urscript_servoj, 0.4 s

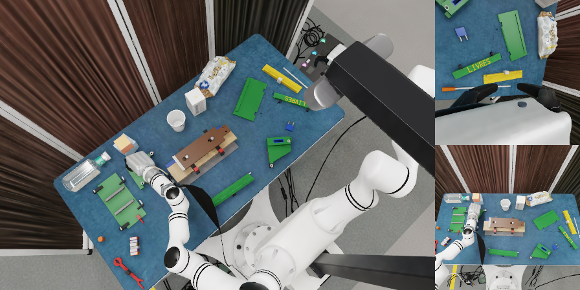R joints 27 -50 -21 -86 -76 93 17, 377 -464 278, 44 28 -86, 86 16 49, 28, tips -10 75 129, -8 126 135, -15 88 81, -33 87 76, -52 92 73. L joints -51 -115 -61 -45 21 32 -248, 571 240 18, 1 17 -98, 100 -5 0, 97, tips -8 42 137, -9 155 146, 6 89 89, 23 90 84, 42 97 82. Camera 139 207 1201, 26 -21 -94, -64 -77 0
servoj([0.4785, -0.8682, -0.3721, -1.5096, -1.3241, 1.6255, 0.2913]) # right
rq_move(185) # right
set_thumb([-0.010, 0.075, 0.129]) # right
set_index([-0.008, 0.126, 0.135]) # right
set_middle([-0.015, 0.088, 0.081]) # right
set_ring([-0.033, 0.087, 0.076]) # right
set_little([-0.052, 0.092, 0.073]) # right
servoj([-0.8965, -2.0024, -1.0560, -0.7787, 0.3634, 0.5552, -4.3280]) # left
rq_move(15) # left
set_thumb([-0.008, 0.042, 0.137]) # left
set_index([-0.009, 0.155, 0.146]) # left
set_middle([0.006, 0.089, 0.089]) # left
set_ring([0.023, 0.090, 0.084]) # left
set_little([0.042, 0.097, 0.082]) # left

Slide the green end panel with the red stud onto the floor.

rq_move(175) # right
set_index([-0.008, 0.125, 0.135]) # right
servoj([-0.8930, -2.0041, -1.0547, -0.7808, 0.3696, 0.5556, -4.3314]) # left
rq_move(16) # left
set_thumb([-0.008, 0.043, 0.138]) # left
set_index([-0.009, 0.154, 0.146]) # left
